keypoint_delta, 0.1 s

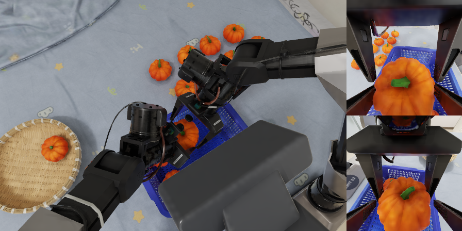R 34 553 176, -43 83 -37, -67 -1 75, 93. L 21 564 162, 48 77 42, 66 0 -75, 76. Camera 747, 0 93 37, 100 0 0

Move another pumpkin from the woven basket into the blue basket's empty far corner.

R499502498498499502504500495 L500500500474500530526500470
